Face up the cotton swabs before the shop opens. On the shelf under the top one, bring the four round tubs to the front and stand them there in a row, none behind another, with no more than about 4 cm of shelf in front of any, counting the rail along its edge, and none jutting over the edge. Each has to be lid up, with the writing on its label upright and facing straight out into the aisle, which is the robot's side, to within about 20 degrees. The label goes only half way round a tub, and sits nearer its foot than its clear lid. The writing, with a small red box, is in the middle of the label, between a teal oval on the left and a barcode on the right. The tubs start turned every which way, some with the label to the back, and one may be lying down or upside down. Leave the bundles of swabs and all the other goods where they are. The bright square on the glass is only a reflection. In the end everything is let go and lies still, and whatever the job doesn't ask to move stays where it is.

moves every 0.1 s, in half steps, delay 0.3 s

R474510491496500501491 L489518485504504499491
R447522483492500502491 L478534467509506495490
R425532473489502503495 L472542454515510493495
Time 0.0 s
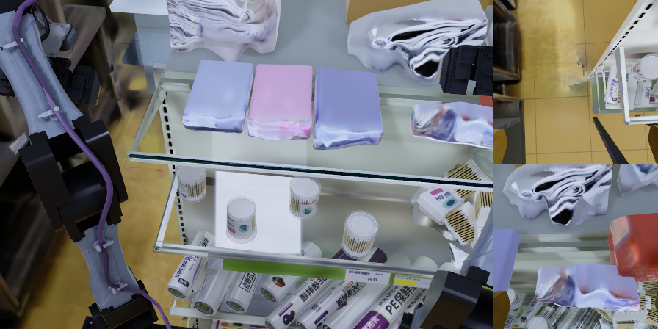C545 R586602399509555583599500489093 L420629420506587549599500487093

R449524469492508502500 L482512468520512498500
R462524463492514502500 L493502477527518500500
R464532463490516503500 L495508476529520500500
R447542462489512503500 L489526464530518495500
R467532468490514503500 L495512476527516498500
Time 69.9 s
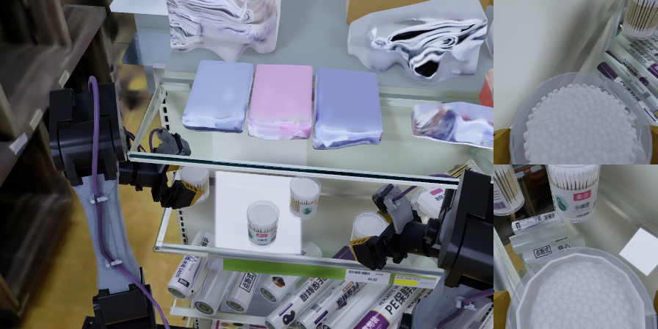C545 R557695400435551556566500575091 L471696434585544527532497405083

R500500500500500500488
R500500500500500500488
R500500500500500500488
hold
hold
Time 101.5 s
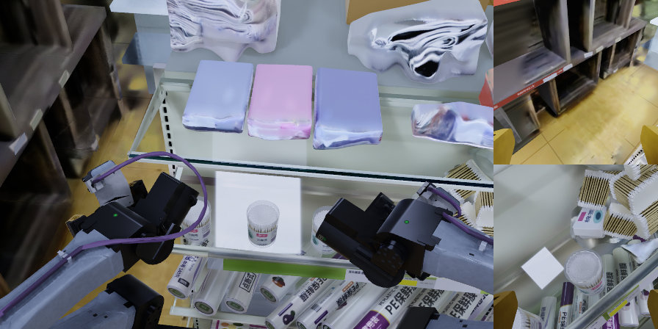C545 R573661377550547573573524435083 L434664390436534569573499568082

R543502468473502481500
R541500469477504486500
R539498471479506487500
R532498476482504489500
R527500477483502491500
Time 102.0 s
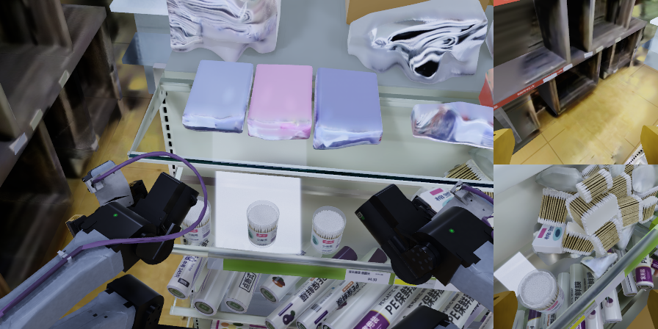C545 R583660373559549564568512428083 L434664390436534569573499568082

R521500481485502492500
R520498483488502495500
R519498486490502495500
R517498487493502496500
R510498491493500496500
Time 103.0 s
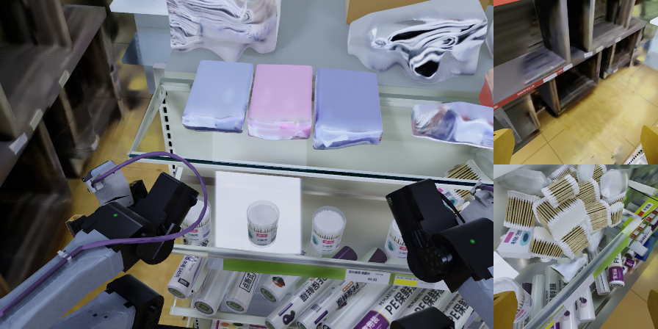C545 R591659368566552555563502422083 L434664390436534569573499568082

R504500493
R504502493
R504502493
R506502492
R506502492
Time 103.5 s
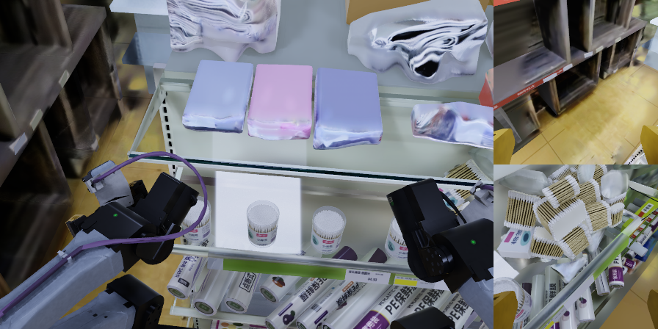C545 R591659368566551555563501423083 L434664390436534569573499568082

R504502493
R504502493
R504502493
R506502492
R506502492
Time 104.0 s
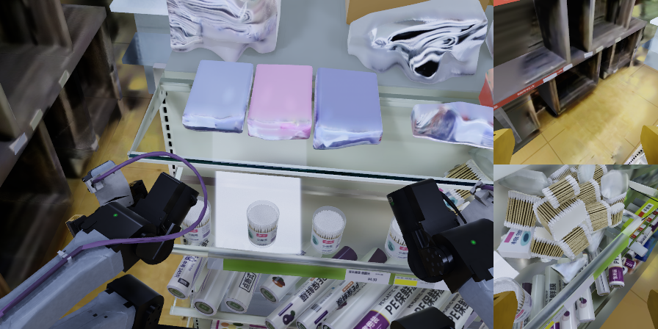C545 R591659368566551555563501423083 L434664390436534569573499568082

R504502493
R504502493
R504502493
R506502492
R506502492
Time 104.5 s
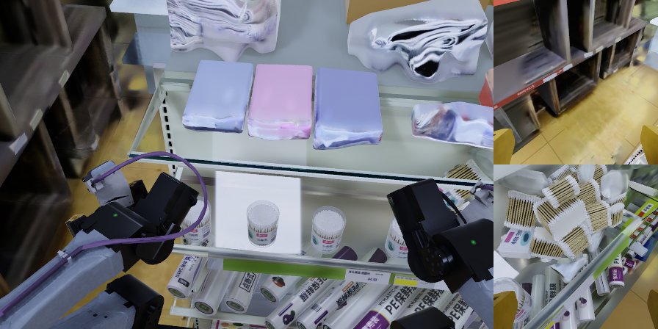C545 R591659368566551555563501423083 L434664390436534569573499568082

R506502492
R504502493
R504502493
R504502493
R506502492
R506502492
R504502493
R504502493
R504502493
R506502492
R506502492
R506502492
R504502493
R504502493
done
